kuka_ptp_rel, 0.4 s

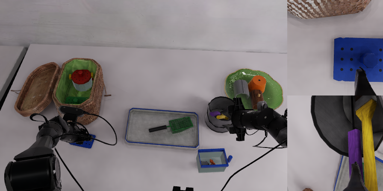R joints 5 82 -47 36 27 55, 347 -205 131, 54 33 -78, -79 -12 -60, 44. L joints 16 80 -35 -23 27 41, 284 327 59, 41 -7 -91, -17 -99 0, 35. Camera -217 56 957, 62 4 -78, 6 -100 0

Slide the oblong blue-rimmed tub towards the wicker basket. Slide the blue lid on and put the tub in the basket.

R: PTP_REL {A1 -4.35, A2 -6.01, A3 -2.19, A4 -3.51, A5 11.52, A6 3.16}
R: GRIP(44.6)
L: GRIP(34.9)
